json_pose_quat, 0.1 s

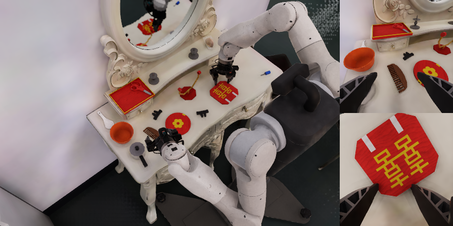R 426 -190 153, -12 6 -99, 48 88 0, 63. L 352 294 250, 77 -24 -59, -28 -96 2, 82. Camera -124 614 1357, 41 -33 -85, -63 -77 0
{"right": {"position": [0.426, -0.190, 0.153], "rotation": [0.065, -0.246, -0.967, -0.014], "gripper": 0.063}, "left": {"position": [0.352, 0.294, 0.250], "rotation": [0.074, 0.883, -0.123, 0.446], "gripper": 0.082}}

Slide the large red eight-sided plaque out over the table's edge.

{"right": {"position": [0.422, -0.178, 0.153], "rotation": [0.066, -0.209, -0.976, -0.012], "gripper": 0.064}}
